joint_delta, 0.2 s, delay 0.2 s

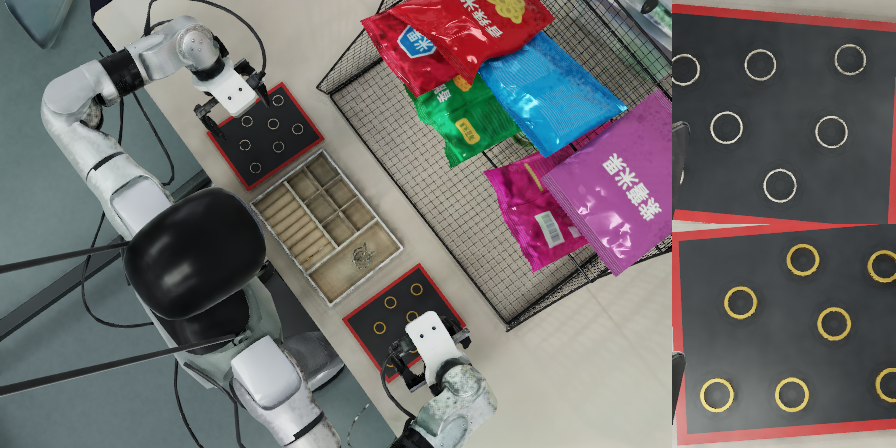R joints 3 -82 -4 -7 29 5 76, 200 -221 89, 6 58 -82, 99 -11 -1, 82. L joints 3 84 5 -6 -29 1 -78, 196 219 89, 3 -57 -82, -100 -6 0, 82. Camera 74 -173 1220, 12 15 -98, 79 -61 0

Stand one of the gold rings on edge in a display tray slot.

R224514745361360740447455 L500500498500500500500500
